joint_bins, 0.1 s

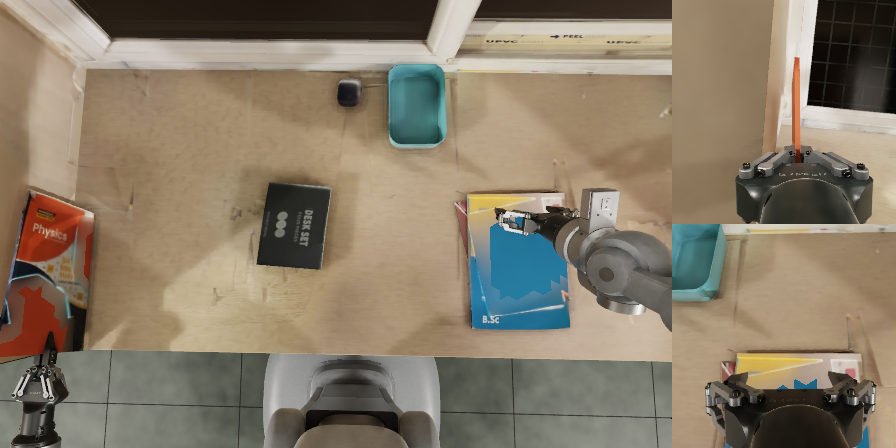R joints -136 -27 54 111 120 -8 23, 434 -326 61, 42 10 -90, 6 -99 -9, 101. L joints 122 -72 -72 -74 -60 -32 61, 173 572 100, 100 0 -4, 0 -99 11, 6. Camera 293 4 905, 12 4 -99, 2 -100 -4

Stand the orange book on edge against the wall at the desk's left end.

126 125 129 127 130 129 131 253 125 127 125 130 130 130 131 0
